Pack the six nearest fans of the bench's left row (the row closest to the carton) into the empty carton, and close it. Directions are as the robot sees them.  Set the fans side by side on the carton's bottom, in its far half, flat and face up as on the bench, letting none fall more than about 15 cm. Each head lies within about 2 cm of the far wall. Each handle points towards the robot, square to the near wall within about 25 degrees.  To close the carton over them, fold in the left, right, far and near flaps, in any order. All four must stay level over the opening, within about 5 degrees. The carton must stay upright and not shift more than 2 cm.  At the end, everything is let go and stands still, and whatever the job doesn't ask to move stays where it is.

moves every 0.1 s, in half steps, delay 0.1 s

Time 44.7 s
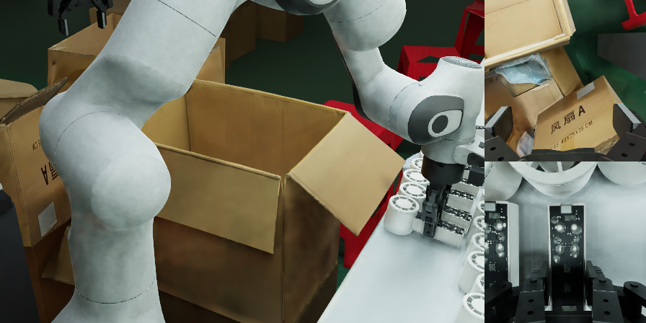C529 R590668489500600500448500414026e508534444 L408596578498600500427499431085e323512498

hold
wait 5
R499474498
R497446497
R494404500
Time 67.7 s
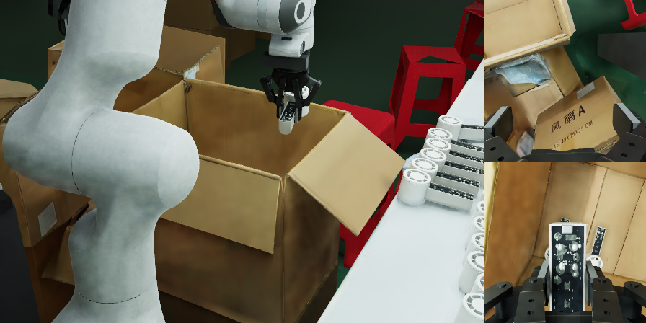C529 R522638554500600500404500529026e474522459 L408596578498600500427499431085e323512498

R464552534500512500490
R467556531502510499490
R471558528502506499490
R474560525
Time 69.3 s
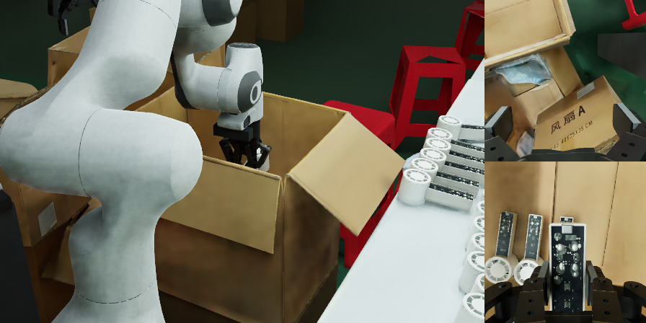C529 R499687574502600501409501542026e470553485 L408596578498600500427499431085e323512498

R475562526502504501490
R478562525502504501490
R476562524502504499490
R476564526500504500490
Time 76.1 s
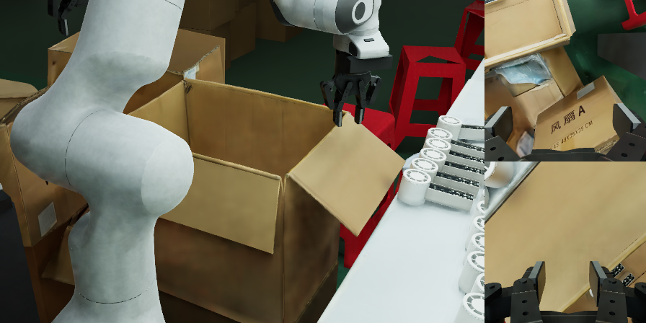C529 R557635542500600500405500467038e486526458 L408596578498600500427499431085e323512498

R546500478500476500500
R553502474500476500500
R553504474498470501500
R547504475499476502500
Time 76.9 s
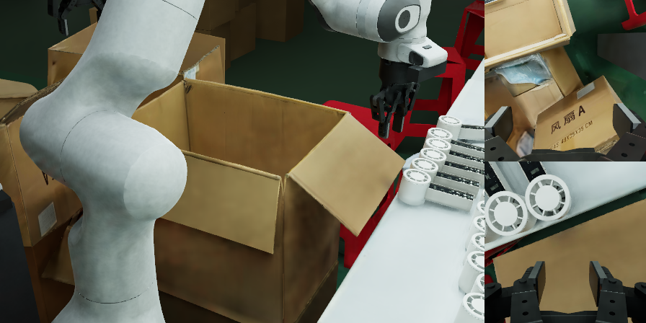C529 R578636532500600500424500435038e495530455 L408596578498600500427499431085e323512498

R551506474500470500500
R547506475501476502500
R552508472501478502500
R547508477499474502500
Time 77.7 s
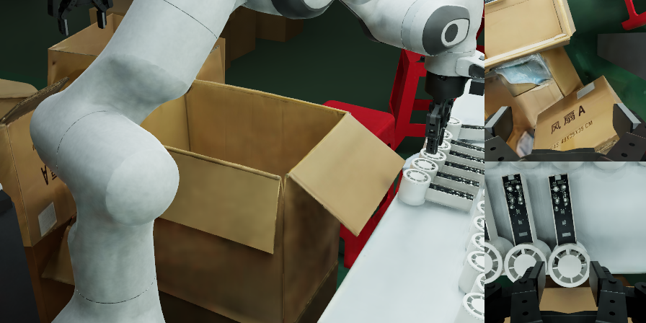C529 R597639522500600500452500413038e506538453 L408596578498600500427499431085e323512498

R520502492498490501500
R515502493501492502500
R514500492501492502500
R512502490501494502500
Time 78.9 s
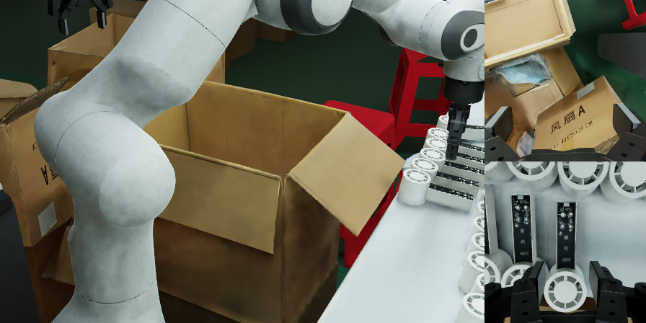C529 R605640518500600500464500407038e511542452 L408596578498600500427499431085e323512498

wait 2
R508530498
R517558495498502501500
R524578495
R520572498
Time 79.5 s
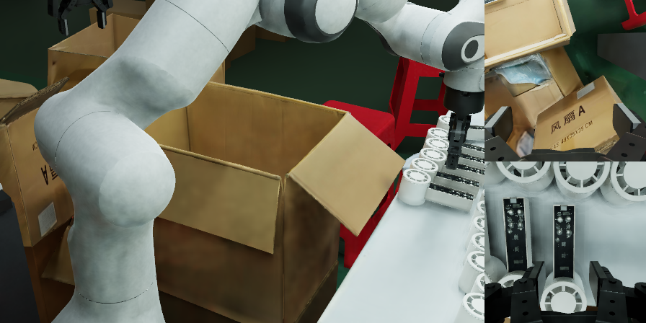C529 R607650517499600499463499407038e513547453 L408596578498600500427499431085e323512498

R511552501502502499500
R504542501
R504538501
R504530501
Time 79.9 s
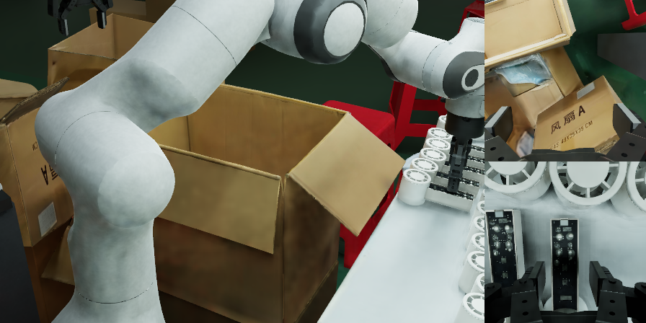C529 R608660516500600499462499408038e516553454 L408596578498600500427499431085e323512498

R505522503
R502518501
R501518502
R501518502
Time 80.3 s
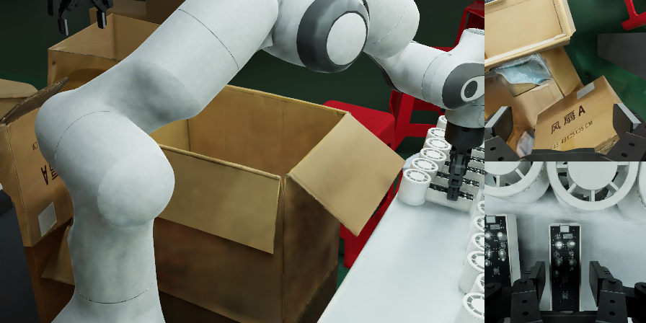C529 R609664516500600499462499408038e517556455 L408596578498600500427499431085e323512498

R501514502
R501512504
R501514502
R501510502
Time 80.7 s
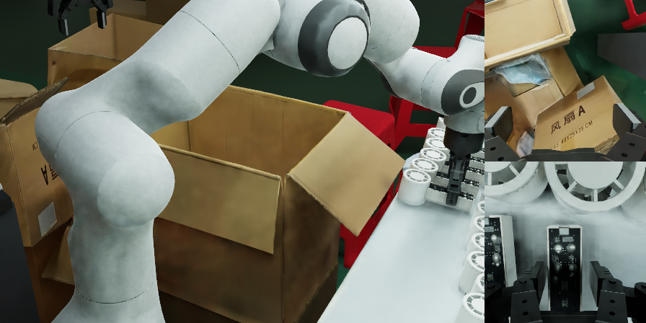C529 R609666516500600499462499408038e517557455 L408596578498600500427499431085e323512498

R501506502
hold
R501500502502500499462
R499500502500500500462
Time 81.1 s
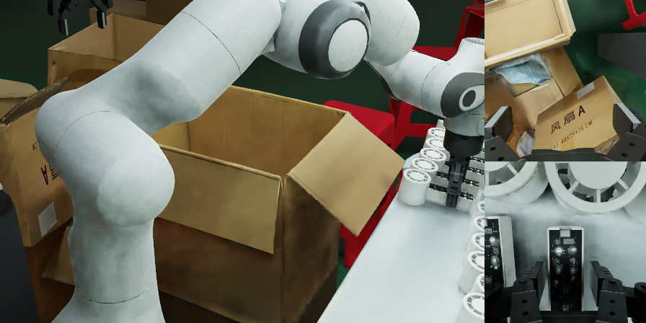C529 R609667517500600499462499408036e517558455 L408596578498600500427499431085e323512498

R499500502500500500465
R498500501500500500474
R500500500500500500474
R500500500500500500474
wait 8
R499474498
R499446498
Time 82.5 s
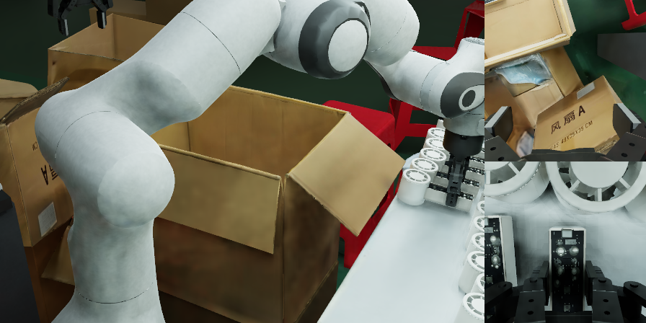C529 R609667517500600500462500408026e516556455 L408596578498600500427499431085e323512498

R495404497
R491384497501502502490
R462396512501516502490
R437416525500528500490
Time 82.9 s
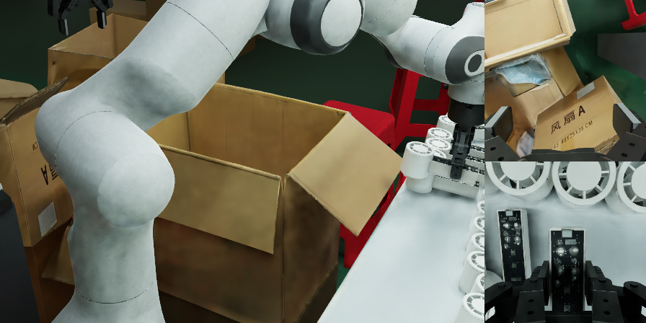C529 R608648517500600500459500409026e513547453 L408596578498600500427499431085e323512498

R417436537498530499490
R419438537498532499490
R446452522500526500490
R466468510500516500490
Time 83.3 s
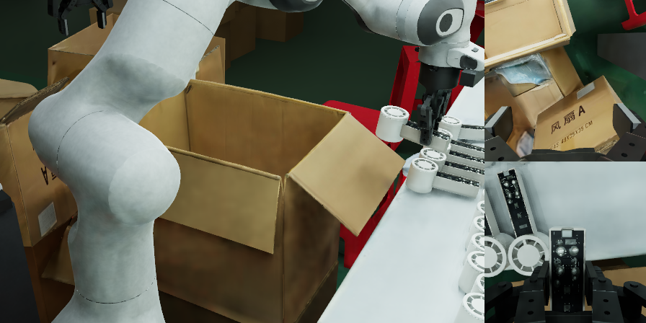C529 R592634525500600500440500420026e503535453 L408596578498600500427499431085e323512498

R488492502500508500490
hold
hold
hold
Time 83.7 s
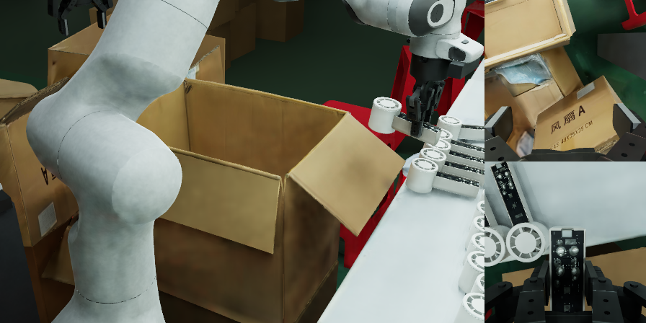C529 R589631525499600500436500423026e501532453 L408596578498600500427499431085e323512498

hold
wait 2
R474500512500510500490
R447500524500522500490
R428498532499526498490
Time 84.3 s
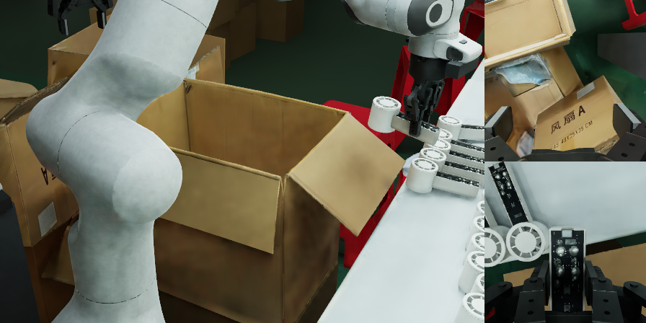C529 R586631527499600500432500427026e499532453 L408596578498600500427499431085e323512498

R431498527499526498490
R438500523500528500490
R442502522500526500490
R439500527500524500490
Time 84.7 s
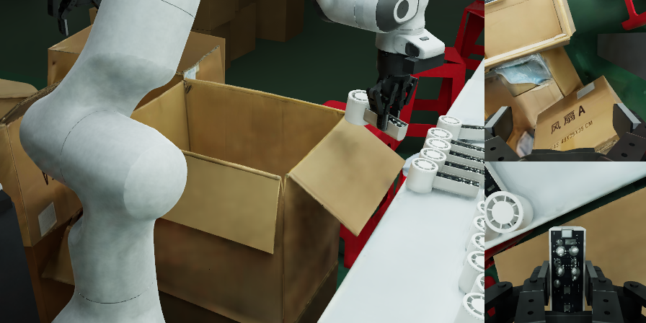C529 R571631534500600500417500444026e492527454 L408596578498600500427499431085e323512498

R435498526500526500490
R440498522500526500490
R440500522499526498490
R439500525499528498490
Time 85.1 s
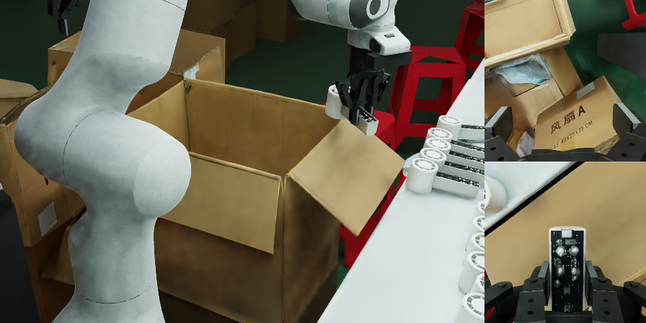C529 R558631540500600500408500461026e486524455 L408596578498600500427499431085e323512498

R440500524499526498490
R440498524500524500490
R442500524500526500490
R442500524500526500490
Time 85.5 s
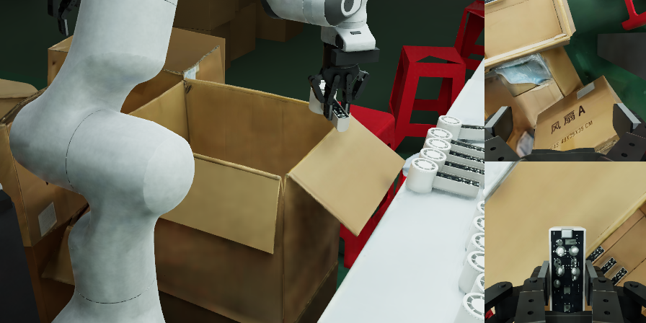C529 R547631545500600500403500477026e482522456 L408596578498600500427499431085e323512498

R439500527499526498490
R439500525499526498490
R442500524500524500490
R440508524500524500490
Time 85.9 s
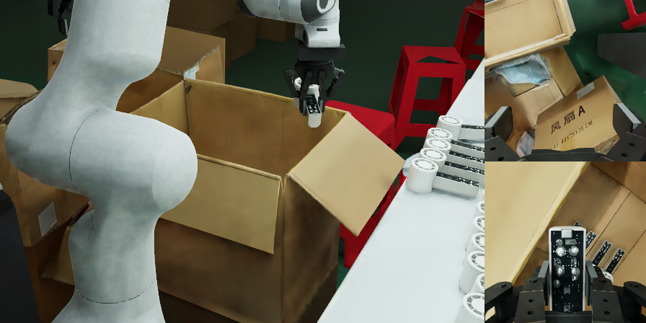C529 R532631551500600500400500499026e476521457 L408596578498600500427499431085e323512498

R441512526500524500490
R438516529499524498490
R442524530501520498490
R449530530502518499490
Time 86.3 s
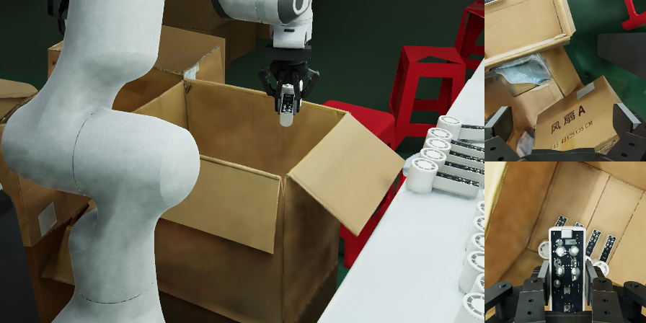C529 R521634557500600500401500514026e473522460 L408596578498600500427499431085e323512498

R452536527500516500490
R452542529500512500490
R455546532500510500490
R461552529502510499490
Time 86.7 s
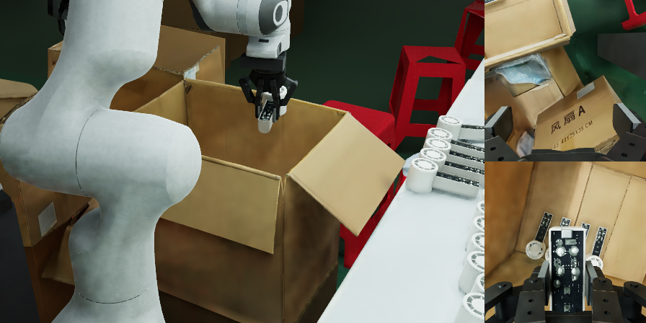C529 R511642562500600500403500525026e470525464 L408596578498600500427499431085e323512498

R466554527502508499490
R468556526
R468558526500504500490
R471558528
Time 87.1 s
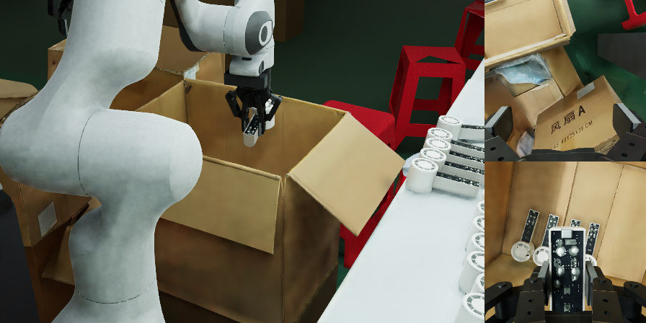C529 R503653568500600501404500529026e469531471 L408596578498600500427499431085e323512498

R469558528
R469556528502504499490
R471558528
R470560526500504500490
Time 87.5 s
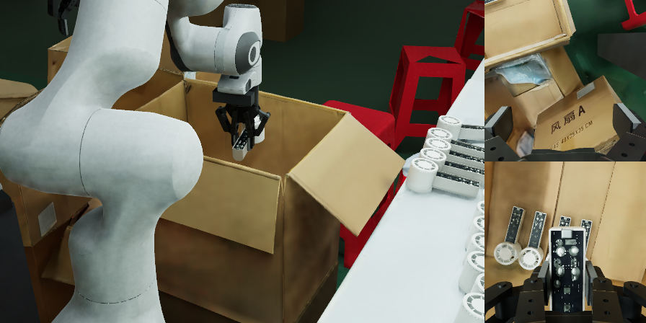C529 R496667573501600501405501532026e467540478 L408596578498600500427499431085e323512498

R468558526
R469558528502504499490
R469558528
R470560526
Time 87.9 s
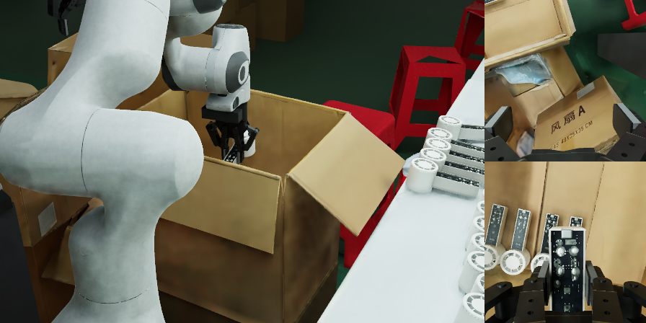C529 R491678578501600501406501534026e466548483 L408596578498600500427499431085e323512498

R471560528501504502490
R471558528
R471558528500504500490
R469558528
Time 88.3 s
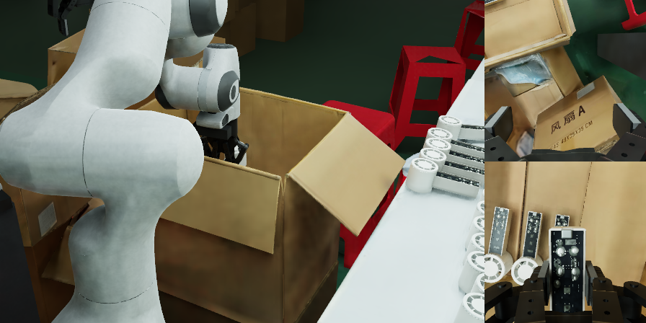C529 R485690583501600502407500536026e464559488 L408596578498600500427499431085e323512498

R469560528502504499490
R472560525
R480562523
R482564524500502500490
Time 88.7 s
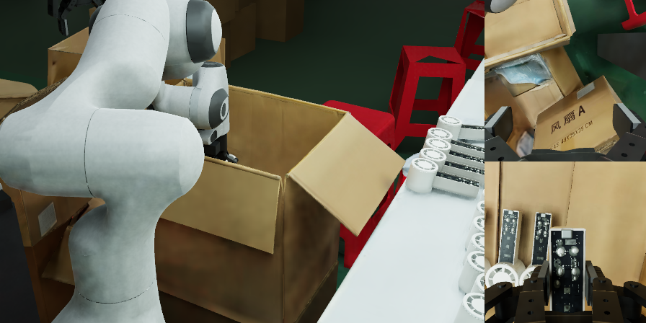C529 R478705588501600502407500538026e461574492 L408596578498600500427499431085e323512498

R484564524
R493564519
R502558512
R509550508e495564497
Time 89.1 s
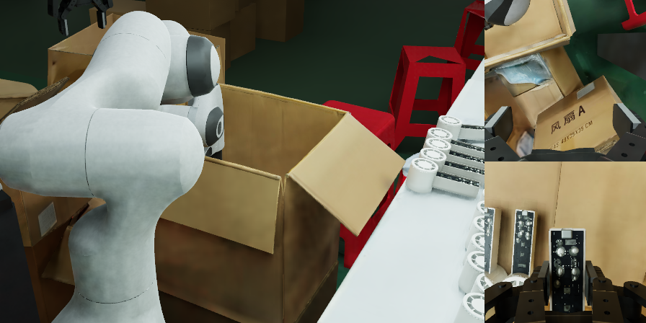C529 R476718591502600502408501538026e460589493 L408596578498600500427499431085e323512498

R506538507e494554495
R500524508
R499520504
R505518503
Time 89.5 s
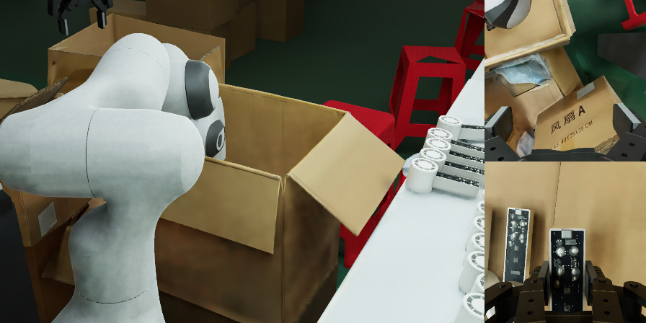C529 R476724592501600502408500538026e460598492 L408596578498600500427499431085e323512498

R505518503
R503516503
R503512503
R504512501
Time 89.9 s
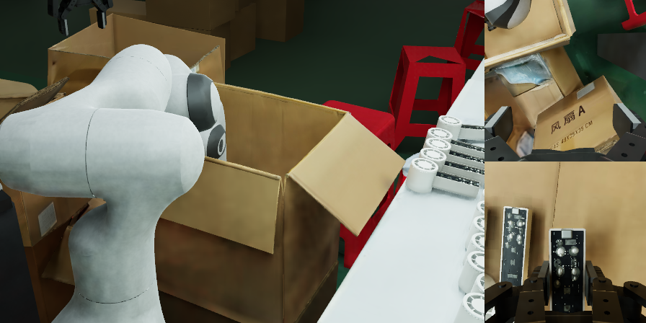C529 R477727593501600502408500538026e460604491 L408596578498600500427499431085e323512498

R504514501
R502510501
R502504501
hold
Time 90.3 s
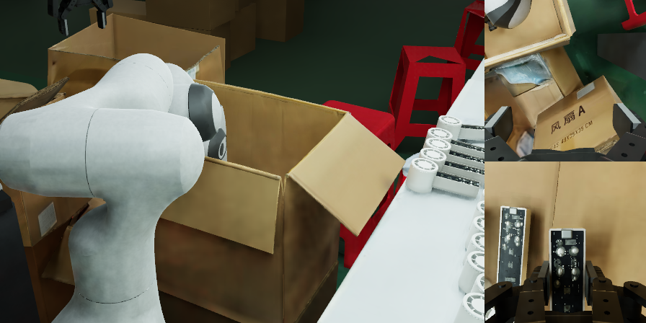C529 R477730593501600502408500538026e461608490 L408596578498600500427499431085e323512498

hold
hold
R504500499500502500514
R502500499500502500512
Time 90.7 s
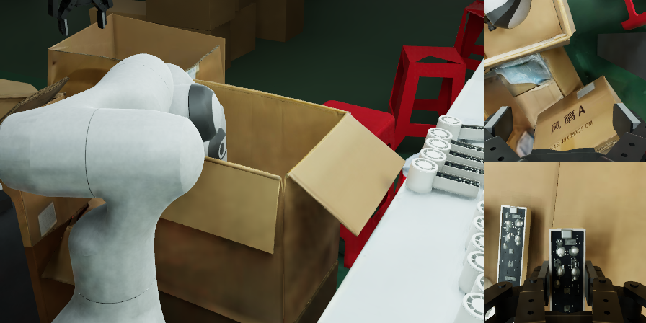C529 R477730593501600502408500539026e461608490 L408596578498600500427499431085e323512498

R500500500500502500512
R498502499500500500505
hold
hold
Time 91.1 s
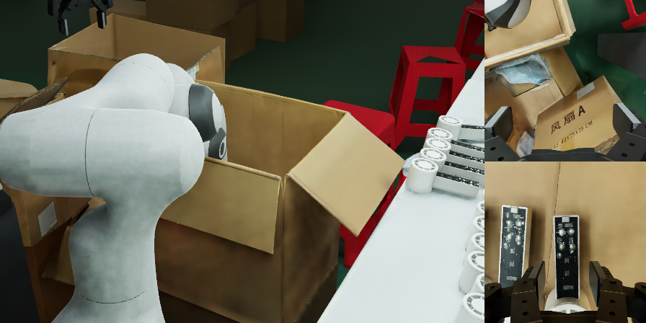C529 R477730593501600502408500539038e461607490 L408596578498600500427499431085e323512498

hold
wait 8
R508452491
R517406480
R535376464498496501500
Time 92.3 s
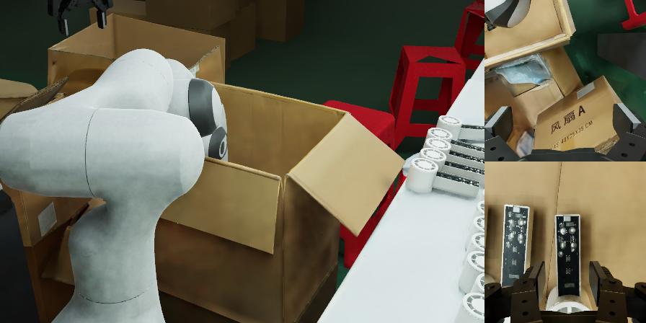C529 R478725593502600503408500539038e461601491 L408596578498600500427499431085e323512498

R547386455498494501500
R557416454498494501500
R557418454
R551402460498494501500
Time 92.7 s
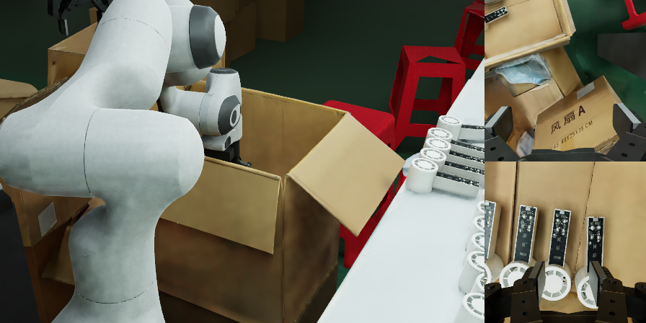C529 R488703585501600502407500536038e464571491 L408596578498600500427499431085e323512498

R551398462500494500500
R556406456498494501500
R558410455
R556404458498494501500
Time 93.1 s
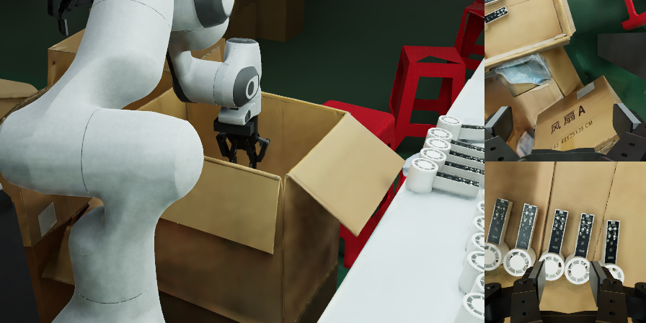C529 R499682577500600502405500532038e468552485 L408596578498600500427499431085e323512498

R553402461498494499500
R552404459498494499500
R554408459
R556408458498494501500
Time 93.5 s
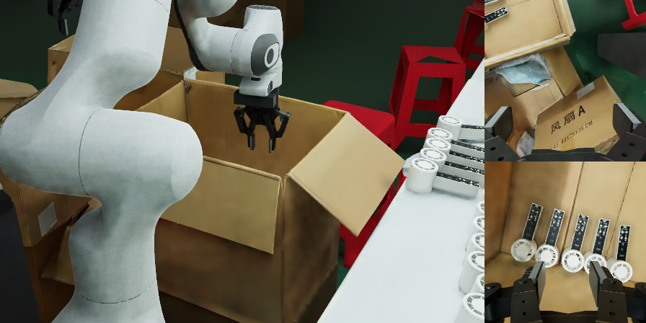C529 R512659568501600501404500528038e471536474 L408596578498600500427499431085e323512498

R558406457498492501500
R565414459498488501500
R573424459498482501500
R573452465498478501500
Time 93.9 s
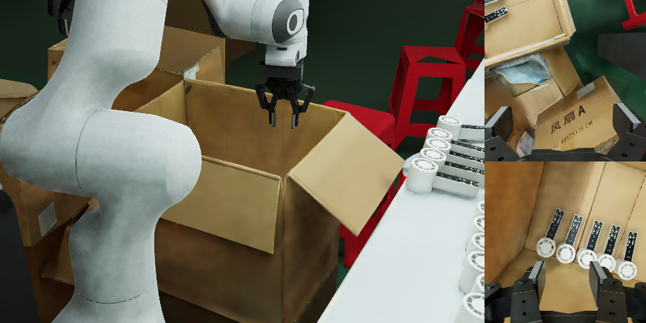C529 R523643561500600500402500521038e473528466 L408596578498600500427499431085e323512498

R567470473500478500500
R556482479500478500500
R558486478500474500500
R566488478498470501500
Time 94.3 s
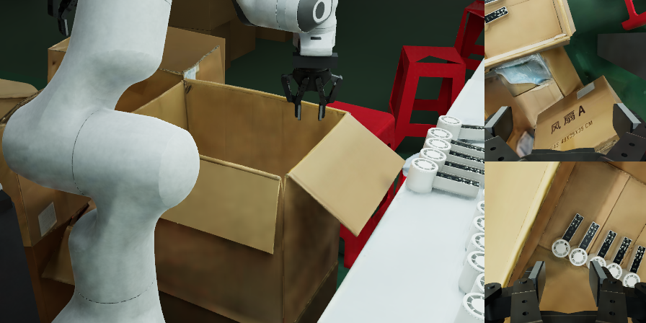C529 R538636554500600500400500501038e478526462 L408596578498600500427499431085e323512498

R557494483498476501500
R556498485500476500500
R560498484500470500500
R556496483500476500500
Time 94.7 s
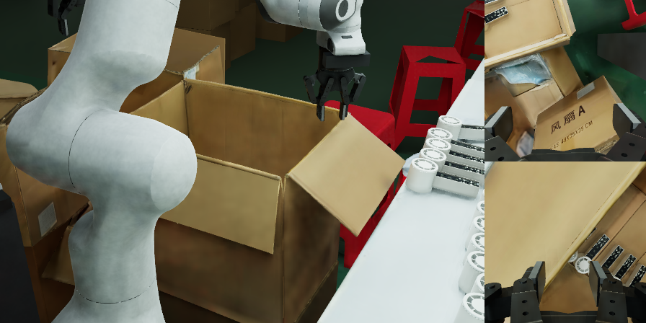C529 R550635550500600500402500480038e483527462 L408596578498600500427499431085e323512498

R560498484500476500500
R559500487499470498500
R554502486500476500500
R559502480500476500500
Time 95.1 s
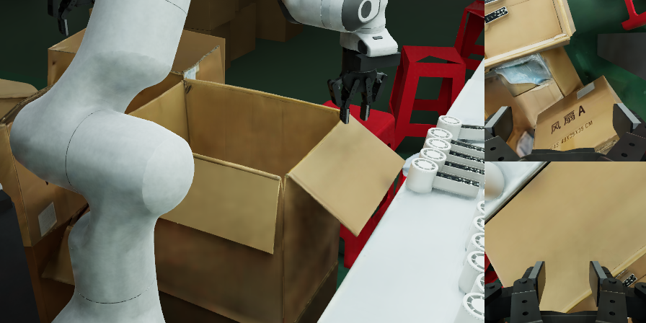C529 R561635547501600500407501464038e488530461 L408596578498600500427499431085e323512498

R560502484500472500500
R554502486500476500500
R558504485500476500500
R562504483500472500500
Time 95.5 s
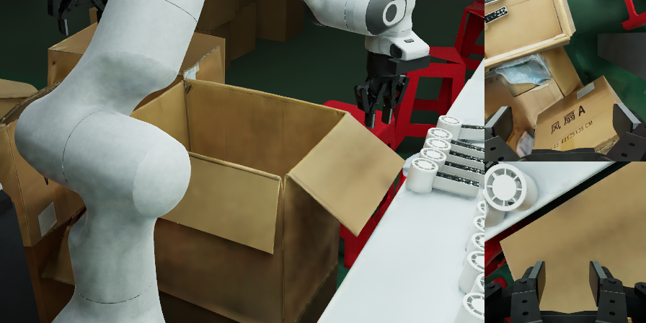C529 R574635542501600501417501445038e494534460 L408596578498600500427499431085e323512498

R556504485499476498500
R559506482500476500500
R559508482500470500500
R554506486500476500500
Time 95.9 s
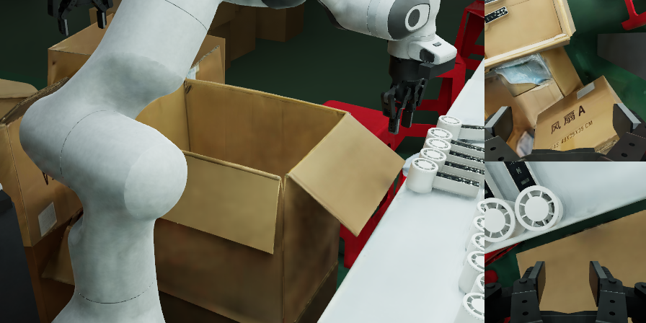C529 R584636539501600502428502431038e500538460 L408596578498600500427499431085e323512498

R559508482502476499500
R558508485501470498500
R554506486501476498500
R552508484500480500500
